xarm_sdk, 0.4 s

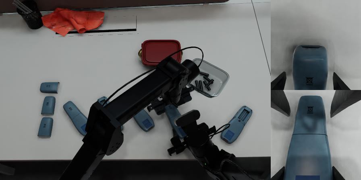R 286 -75 11, 70 37 -61, 47 -88 0, 53. L 359 -36 25, -2 0 -100, 46 -89 -1, 57. Camera 13 8 882, 43 9 -90, 5 -100 -8
right.set_servo_cartesian([285.7, -75.0, 11.4, -179.9, -52.5, 27.9])
right.set_gripper_position(516)
left.set_servo_cartesian([359.2, -36.3, 24.7, -179.4, 0.9, 27.7])
left.set_gripper_position(548)

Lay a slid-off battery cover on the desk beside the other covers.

right.set_servo_cartesian([287.6, -75.0, 13.3, -180.2, -53.0, 27.7])
right.set_gripper_position(119)
left.set_servo_cartesian([360.2, -36.9, 26.7, -180.0, 0.7, 27.6])
left.set_gripper_position(550)
